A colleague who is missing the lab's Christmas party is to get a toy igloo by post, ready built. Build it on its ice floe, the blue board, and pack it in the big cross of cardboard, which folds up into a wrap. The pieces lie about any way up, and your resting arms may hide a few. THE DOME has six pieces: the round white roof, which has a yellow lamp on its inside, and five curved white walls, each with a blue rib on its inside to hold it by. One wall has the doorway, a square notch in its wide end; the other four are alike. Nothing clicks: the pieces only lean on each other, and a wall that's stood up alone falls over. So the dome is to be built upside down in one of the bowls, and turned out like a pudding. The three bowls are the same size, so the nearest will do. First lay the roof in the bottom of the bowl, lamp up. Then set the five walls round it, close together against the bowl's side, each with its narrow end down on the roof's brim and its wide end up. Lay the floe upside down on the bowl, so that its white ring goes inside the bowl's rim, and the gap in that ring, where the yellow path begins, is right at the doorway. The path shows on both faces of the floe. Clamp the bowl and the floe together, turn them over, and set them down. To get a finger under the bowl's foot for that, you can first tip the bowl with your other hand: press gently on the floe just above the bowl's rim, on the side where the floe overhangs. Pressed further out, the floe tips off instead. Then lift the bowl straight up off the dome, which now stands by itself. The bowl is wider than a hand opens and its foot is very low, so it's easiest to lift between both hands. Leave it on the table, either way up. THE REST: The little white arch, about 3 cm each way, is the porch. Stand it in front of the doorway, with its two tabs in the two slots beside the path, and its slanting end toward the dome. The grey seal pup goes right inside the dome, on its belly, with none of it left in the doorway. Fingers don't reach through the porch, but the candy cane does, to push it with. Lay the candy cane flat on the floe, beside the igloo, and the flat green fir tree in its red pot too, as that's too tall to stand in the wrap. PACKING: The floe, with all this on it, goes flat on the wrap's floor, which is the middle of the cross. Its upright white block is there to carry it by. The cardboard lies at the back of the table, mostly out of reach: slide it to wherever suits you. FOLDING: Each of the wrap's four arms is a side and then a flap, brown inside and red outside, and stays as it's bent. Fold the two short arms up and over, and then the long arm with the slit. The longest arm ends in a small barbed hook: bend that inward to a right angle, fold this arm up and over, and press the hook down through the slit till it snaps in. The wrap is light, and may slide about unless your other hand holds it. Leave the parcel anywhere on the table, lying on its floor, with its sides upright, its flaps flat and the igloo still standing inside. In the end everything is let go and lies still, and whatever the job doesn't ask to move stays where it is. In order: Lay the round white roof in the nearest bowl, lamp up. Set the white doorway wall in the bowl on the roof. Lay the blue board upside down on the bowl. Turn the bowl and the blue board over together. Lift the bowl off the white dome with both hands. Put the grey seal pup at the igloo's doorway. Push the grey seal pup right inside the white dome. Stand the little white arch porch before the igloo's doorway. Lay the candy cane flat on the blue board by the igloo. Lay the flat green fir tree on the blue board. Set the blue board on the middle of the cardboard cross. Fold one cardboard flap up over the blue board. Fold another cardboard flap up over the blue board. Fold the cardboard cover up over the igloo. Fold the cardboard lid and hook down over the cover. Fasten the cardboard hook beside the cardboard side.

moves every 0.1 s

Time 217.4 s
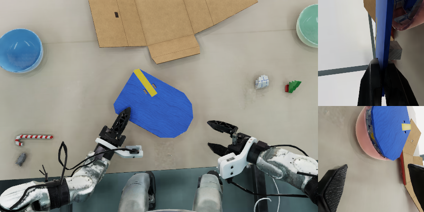C577 R536682275424548543488424564072e589628228 L487684291548510587488599496004e433653233

L500507499
L500506499
L501504500
L502502500501500500497
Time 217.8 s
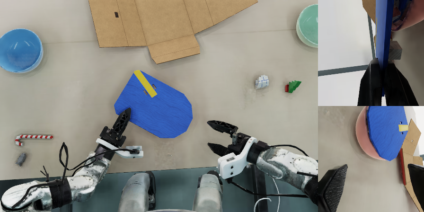C577 R536682275424548543488424564072e589628228 L487686291549509587488599496004e434655233

L502502500
L503502500
L502501501500500499497
L502501501
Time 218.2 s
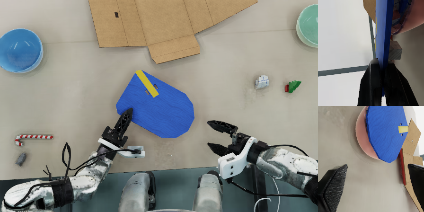C577 R536682275424548543488424564072e589628228 L488687291549508587488599497004e435656234

L501503500500500498497
L500504500
L500505500500500497497
L500506500500500496497
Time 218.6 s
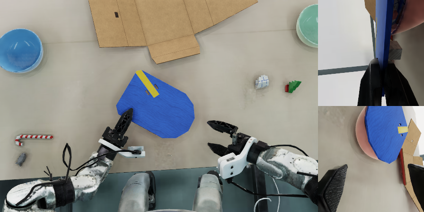C577 R536682275424548543488424564072e589628228 L489688291549506587491600499004e435657234

L499507500500500495497
L499507501500500495497
L499505501500500496497
L499503501
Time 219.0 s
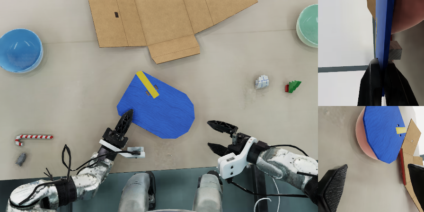C577 R536682275424548543488424564072e589628228 L489689291549502587495600500004e436659233

L499501500499500499515
L500501500499500500515
L500501500499500500510
hold
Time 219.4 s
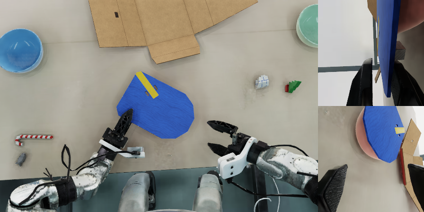C577 R536683275424548543488424564072e589628228 L489690291550502587496600500017e436659233

hold
hold
hold
hold
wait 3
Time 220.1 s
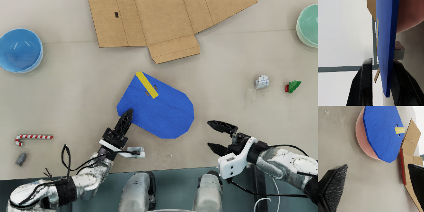C577 R536683275424548543488424564072e589628228 L488690291550502587496600500017e436659233

hold
hold
R493504505510494495500 L496500494
R485508510520489490500 L493501488
R482510513528486489500 L488500479
